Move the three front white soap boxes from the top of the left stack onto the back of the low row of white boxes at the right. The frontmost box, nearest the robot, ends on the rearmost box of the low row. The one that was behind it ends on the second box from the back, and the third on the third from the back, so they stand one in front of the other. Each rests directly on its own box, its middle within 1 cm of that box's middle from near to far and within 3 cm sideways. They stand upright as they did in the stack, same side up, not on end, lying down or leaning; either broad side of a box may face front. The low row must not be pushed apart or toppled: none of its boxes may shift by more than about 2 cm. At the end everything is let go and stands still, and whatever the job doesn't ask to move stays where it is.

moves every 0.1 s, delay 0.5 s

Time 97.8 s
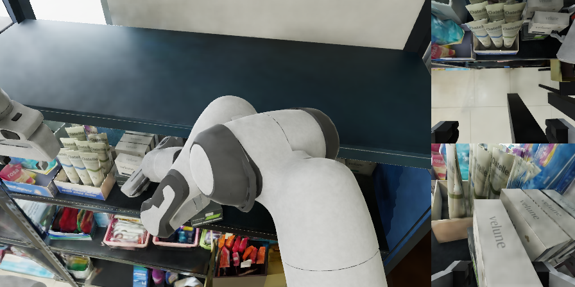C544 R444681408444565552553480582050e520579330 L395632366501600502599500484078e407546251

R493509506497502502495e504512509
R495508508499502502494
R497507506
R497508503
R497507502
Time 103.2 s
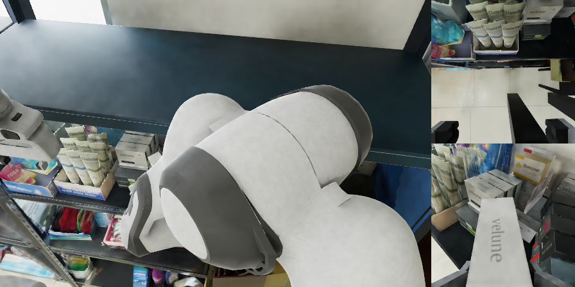C544 R466667389471574561587493549029e516555303 L395632366501600502599500484078e407546251

R553488498500515504500
R544489497501512503500
R544492496500513504500
R546495496499514504500
R551498496499516505500
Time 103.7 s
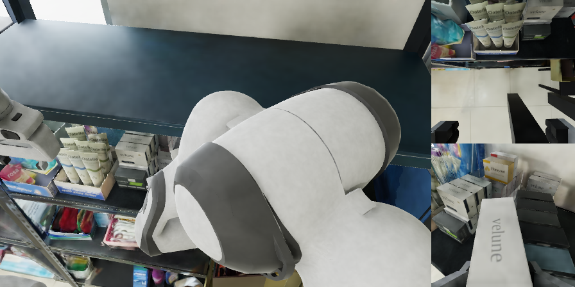C544 R480664390478572566594496535029e520552301 L395632366501600502599500484078e407546251

R542497495499512503500
R543500495499513503500
R543502494499514503500
R548506494498516504500e506498499
R539504495499512503500
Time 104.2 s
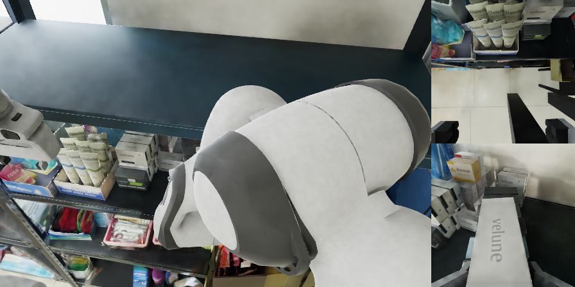C544 R497664391487572568599502517029e524550301 L395632366501600502599500484078e407546251

R539508496499512502500
R537512497499513501500
R541517498498515501500
R534514498499512500500
R536515500499513499500
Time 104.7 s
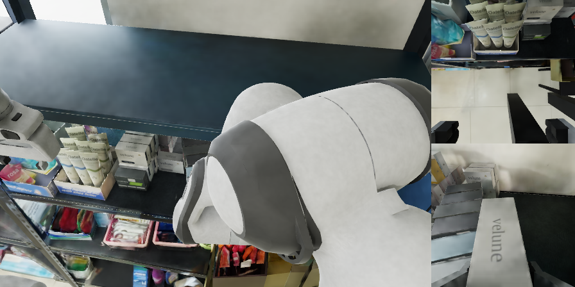C544 R512666392496574567600506499029e527550302 L395632366501600502599500484078e407546251

R539515504500514499500
R544517507501516499500
R536513507501513499500
R539513509502514497500e488516518
R541512510503515496500e485518518
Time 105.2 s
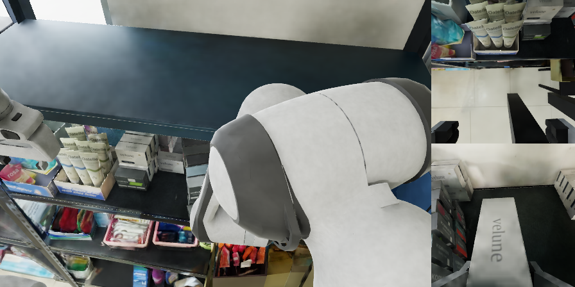C544 R525671392504576565598508484029e528551305 L395632366501600502599500484078e407546251

R545513511504517495500
R532510509504513496500
R534508511505513495500
R537506512507515494500
R539504512507515493500e474525516
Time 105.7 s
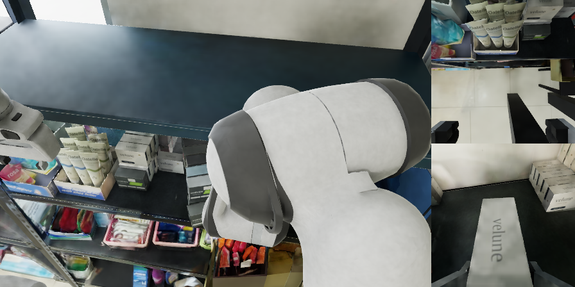C544 R540677393516577561594507466029e527555311 L395632366501600502599500484078e407546251

R540501515509516491500e467530515
R537499515509515490500
R532497515509514490500
R523497513507510491500
R519496513506508492500e466528504
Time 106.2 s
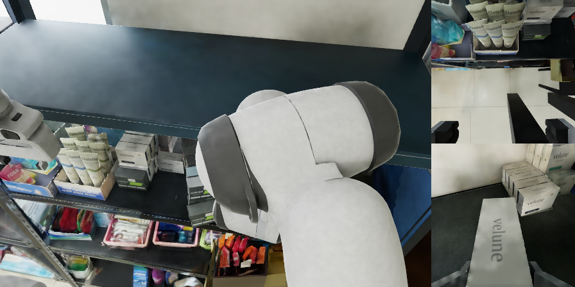C544 R553681397530575559586505449029e523561316 L395632366501600502599500484078e407546251

R517494512506507492500e465527501
R516493510505507493500
R514493509505507493500
R513494508504506494500
R513494508504505494500
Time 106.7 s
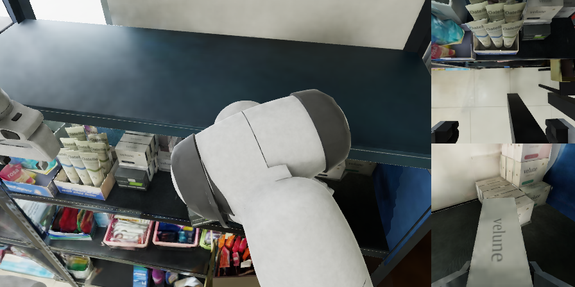C544 R565681400545568557577503436029e515569320 L395632366501600502599500484078e407546251

R513493507504505494500e471525496
R513493506504505494500e470526494
R510493504503504495500
R506494503503502495500
R505495502502501496500
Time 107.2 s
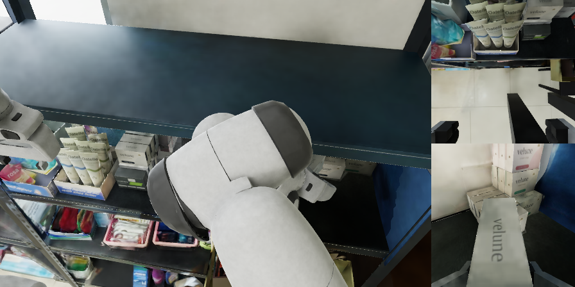C544 R569680404554563556572501430029e506577320 L395632366501600502599500484078e407546251

R505494501502501497500
R506493500502502498500
R505493500502502498500
R504494499
R501497499
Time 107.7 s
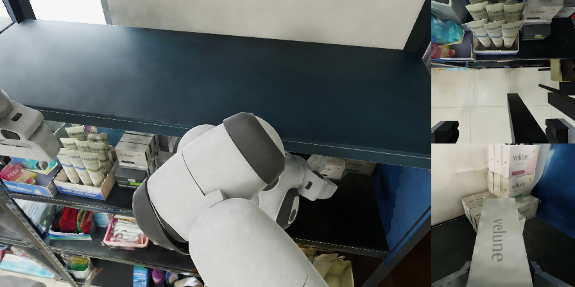C544 R571680406558560555569500428029e499582320 L395632366501600502599500484078e407546251

hold
hold
hold
hold
hold
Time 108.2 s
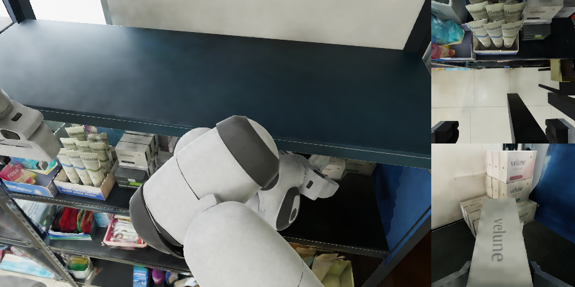C544 R573678406560558556568500427029e498584319 L395632366501600502599500484078e407546251

hold
hold
R511498509501501499500
R521495518502502498500
R530497528503505496500
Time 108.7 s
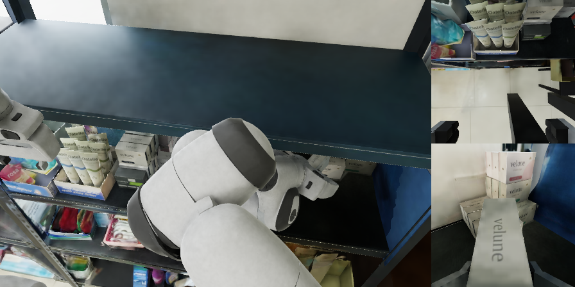C544 R572679406560557556568500426029e497584319 L395632366501600502599500484078e407546251

R535502535503507496500
R534506538503507495500
R530509537502506495500
R525510532502504495500
R519513525501502496500
R514515519501501497500
R510513512
R509509508
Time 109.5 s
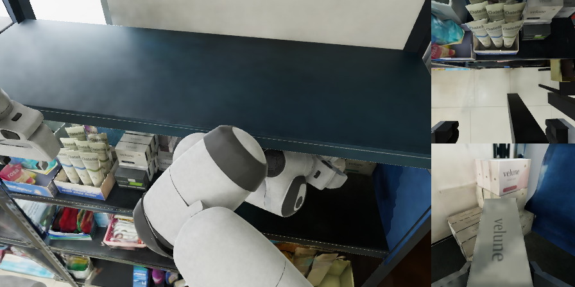C544 R582677414566555552561501421029e496593322 L395632366501600502599500484078e407546251

R508505505
R508502504500501500520
R507501503500501500520
R507502502500501500512
R506503501
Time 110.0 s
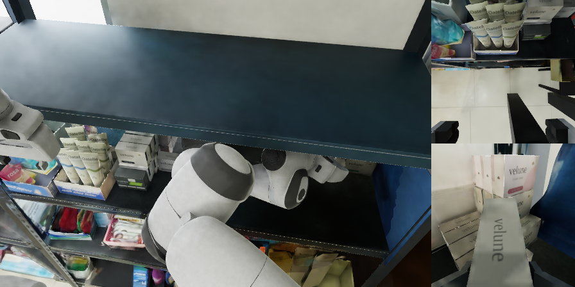C544 R587680421569552551559500420029e494605325 L395632366501600502599500484078e407546251

R504504500
R502504500
R500503500
R499503500
R499504499501498498500
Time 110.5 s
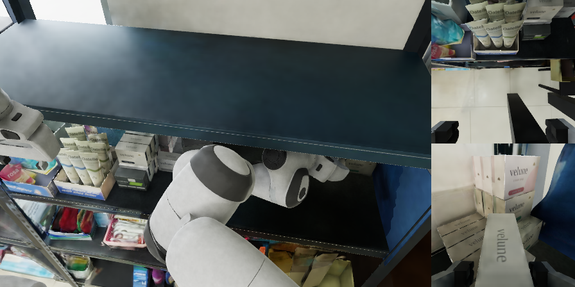C544 R588680423569552551559500419046e494607326 L395632366501600502599500484078e407546251

R499505498503496496500
R499506498504494495500
R500507498504493494500
R500506499503493495500
R499503501502493496500
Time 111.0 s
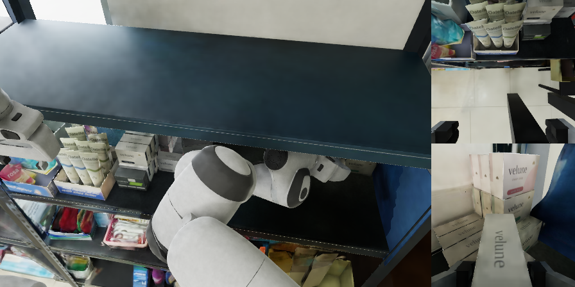C544 R589681423570551550559500419045e495608327 L395632366501600502599500484078e407546251

R498499502501495498500e507494504
R496495503501496499500e502493501
R495493502501497500494
R495493500501498499494
R496493499500498499489
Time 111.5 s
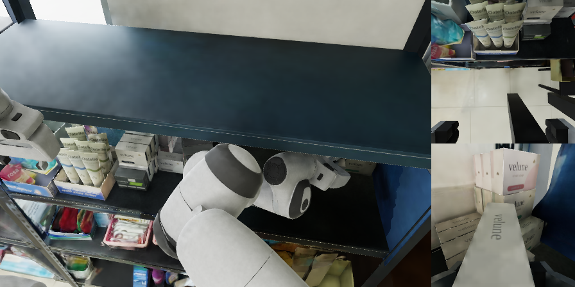C544 R590685422570544556563500422045e498610329 L395632366501600502599500484078e407546251

R497493498500499499489
R498494497500499500494
R497495497500499500489
R498496497500500500494
R498497498500500501489
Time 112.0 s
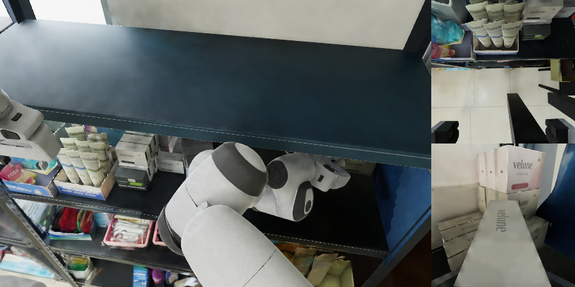C544 R589685423569543559565500424035e500610331 L395632366501600502599500484078e407546251

R498498499500500501494
R499499500500500500494
R500495501500500500494
R501492501500500500504
R501492501
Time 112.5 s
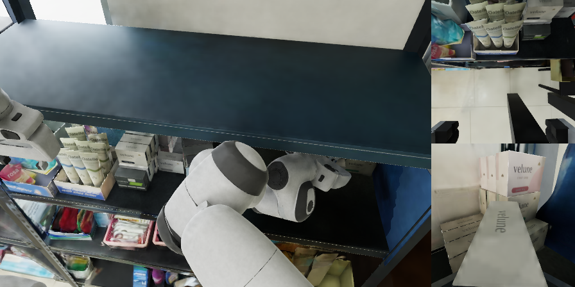C544 R589684422568542560566500425028e500609331 L395632366501600502599500484078e407546251

R501494500
R501496500
hold
hold
hold
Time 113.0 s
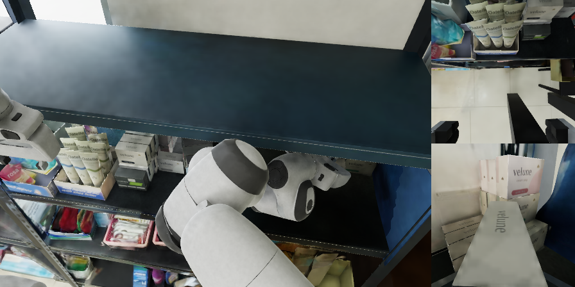C544 R589683422568542560566501425028e500607330 L395632366501600502599500484078e407546251

hold
R504499516500498497500
R507499531502497495500
R508500538503497494500
R512506546503496495500
R515511551503495495500
R516513548503496496500
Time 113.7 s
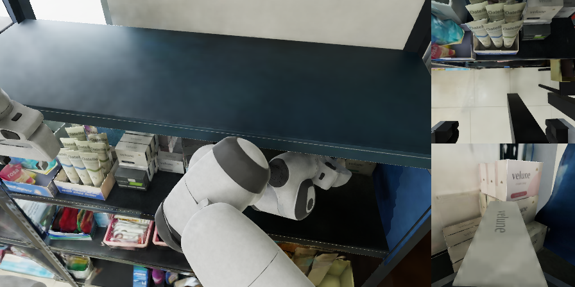C544 R589681422568543560566501425028e500606330 L395632366501600502599500484078e407546251

R518514550501497498500
R517515553499499500500
R514515551
R511518543499500501500
R509524533499500502500
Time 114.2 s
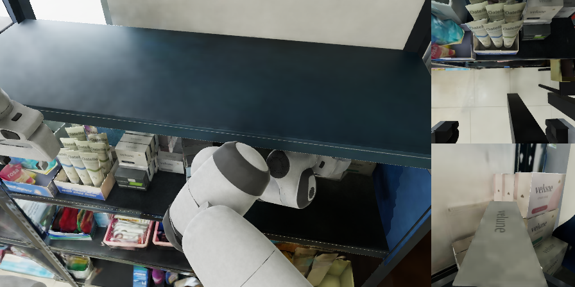C544 R590678433567538564569500428028e502612332 L395632366501600502599500484078e407546251

R507525522
R505522514
R504518509502501502528
R503514507502501502528
R502513505502501502519
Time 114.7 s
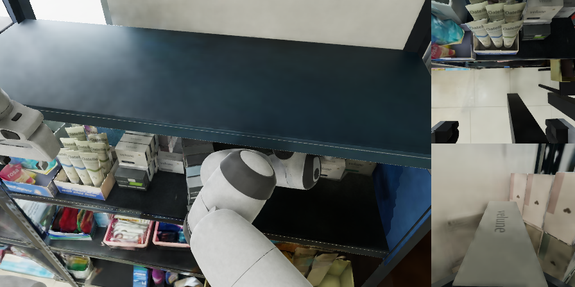C544 R595679448567539563570498428028e507622336 L395632366501600502599500484078e407546251

R502514505
R502513504
R502510503
R502506501
R501502501
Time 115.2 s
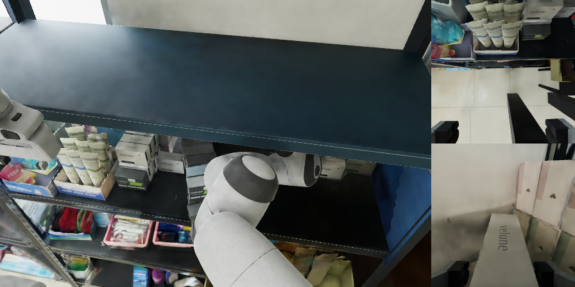C544 R596681452566540563570497429057e510626337 L395632366501600502599500484078e407546251

R493499493500499500500
R486497487
R481497482500497500500
R482498482
R481498480
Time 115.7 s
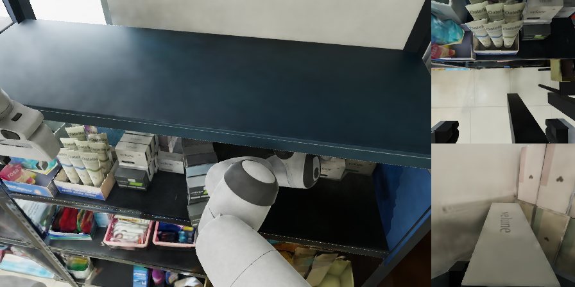C544 R597685453566540563569499428055e511630337 L395632366501600502599500484078e407546251

R482496480497499501500
R482494481497499501500
R482494481497498501500
R483495481497498500500
R484495481497498500500e487472495
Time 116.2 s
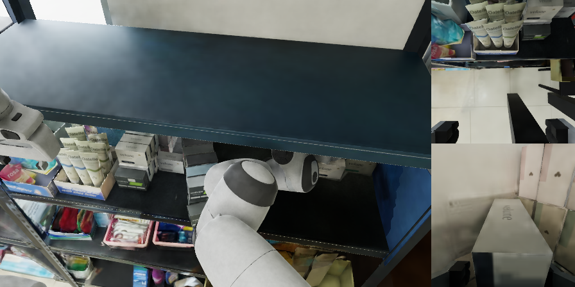C544 R594686451565538565571500429055e510630337 L395632366501600502599500484078e407546251

R483496482496498500500
R484496483497498501500
R486497485497499501500
R488497487498499502500
R489498489
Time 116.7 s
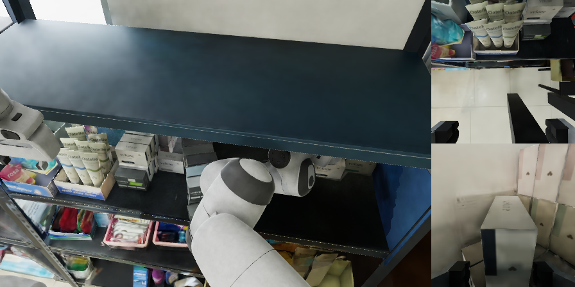C544 R591686448565538566571501430055e508627336 L395632366501600502599500484078e407546251

R489498489
R489498490
R491497491
R495495493
R498495495
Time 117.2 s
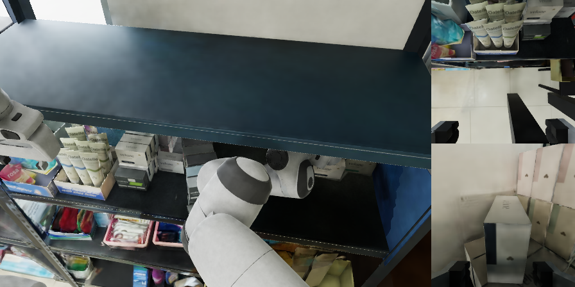C544 R590686446565539566572500430055e506625335 L395632366501600502599500484078e407546251

R501496498
R502498500
R502501501
R502502501
R501502502
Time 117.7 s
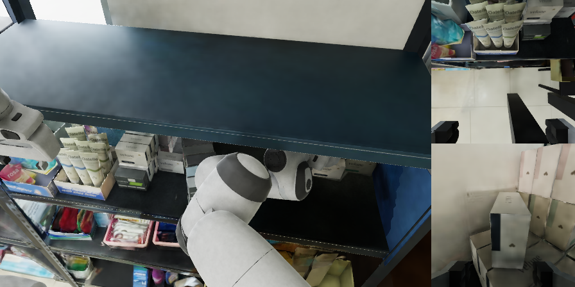C544 R587686444563540566573500431055e505621335 L395632366501600502599500484078e407546251

R501502502
R501501502
R501501502
R501501502
R501501502
R501501502
R511502491499504499500
R520503479498508500500
R523503475498509501500
R526502468499511501500
R527501463499512502500
R523500467499511502500
